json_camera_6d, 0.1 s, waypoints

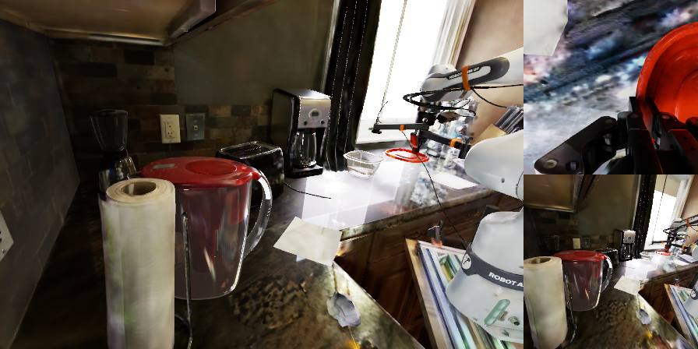R 681 -107 1115, -3 92 40, -83 20 -52, 10. Camera 425, 5 -93 -37
{"arm": {"position": [0.681, -0.107, 1.115], "rotation": [0.556, 0.348, -0.755, -0.831, 0.197, -0.521], "gripper": 0.010}}

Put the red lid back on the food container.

{"arm": {"position": [0.634, -0.132, 1.128], "rotation": [0.551, 0.335, -0.764, -0.833, 0.161, -0.530], "gripper": 0.000}}
